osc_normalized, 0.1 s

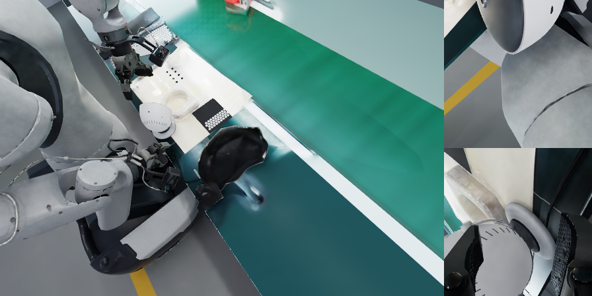R 127 -184 65, 65 32 -69, -72 -1 -69, 49. L 185 -22 193, -22 -19 -96, -62 -73 29, 120. Camera 187 -578 625, 14 43 -89, 78 -60 -16

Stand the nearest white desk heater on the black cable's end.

[-0.007, -0.025, 0.011, 0.004, -0.019, 0.011, -0.21, -0.002, 0.002, -0.005, 0.000, 0.000, 0.000, -1.00]
